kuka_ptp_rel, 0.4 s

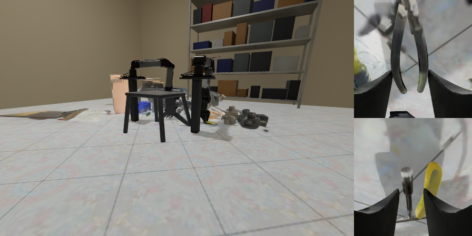R joints 6 179 60 39 -8 -74, 256 -293 27, 17 16 -97, 98 -16 15, 35. L joints -43 175 79 18 -8 -41, 245 79 36, 23 -3 -97, -4 -100 3, 52. Camera -979 -711 366, 84 49 -24, 50 -86 1

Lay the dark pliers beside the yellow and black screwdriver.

R: PTP_REL {A1 0.22, A2 -0.25, A3 0.05, A4 -0.22, A5 0.12, A6 0.18}
R: GRIP(35.8)
L: PTP_REL {A1 -0.01, A2 0.18, A3 0.20, A4 -0.19, A5 -0.01, A6 -0.01}
L: GRIP(32.2)
